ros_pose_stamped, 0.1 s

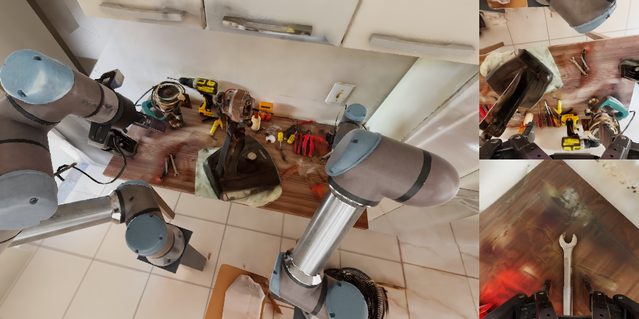R 671 -294 18, 12 -9 -99, -62 -78 0, 46. L 262 357 436, 48 -2 -88, 3 100 0, 88. Camera -42 -6 911, 49 15 -86, 31 -95 1
right_pose: {position: {x: 0.6710, y: -0.2941, z: 0.0176}, orientation: {x: 0.942, y: -0.327, z: 0.071, w: 0.025}}
right_gripper: {position: 0.0460}
left_pose: {position: {x: 0.2619, y: 0.3575, z: 0.4364}, orientation: {x: 0.014, y: 0.968, z: -0.004, w: 0.249}}
left_gripper: {position: 0.0876}

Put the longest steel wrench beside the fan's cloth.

right_pose: {position: {x: 0.6710, y: -0.2941, z: 0.0155}, orientation: {x: 0.942, y: -0.327, z: 0.071, w: 0.024}}
right_gripper: {position: 0.0465}
